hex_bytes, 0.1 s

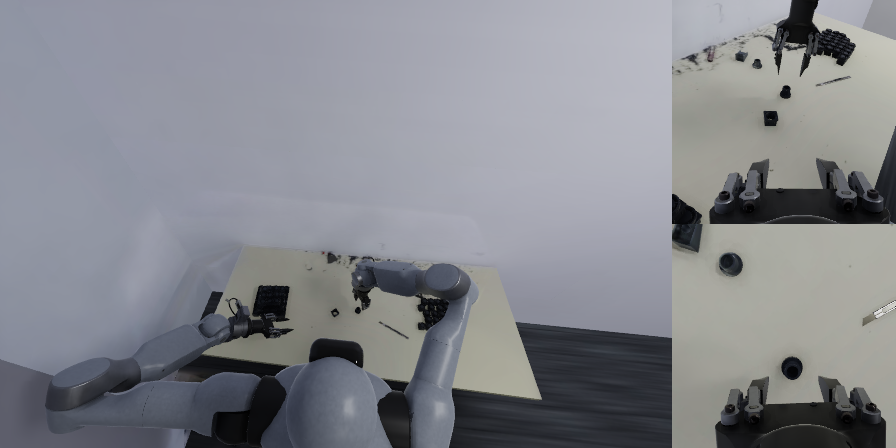R 150 1195 541, 1 100 0, 51 0 -86, 54. L -154 1105 411, 77 58 27, 44 -18 -88, 50. Camera 1266, 3 76 65, 100 -3 0

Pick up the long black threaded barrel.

7F87FD8537FC7ED801777800800800800800800703
